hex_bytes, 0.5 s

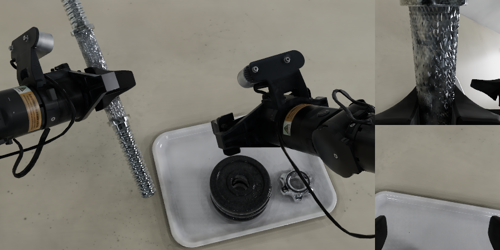R 91 601 348, -36 76 55, 90 12 42, 99. L -95 542 369, 70 43 57, 65 -72 -24, 21. Camera 707, 0 87 49, 100 0 0

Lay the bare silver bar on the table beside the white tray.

9CF9338477E8622A0F0B5800800800800800800FFF
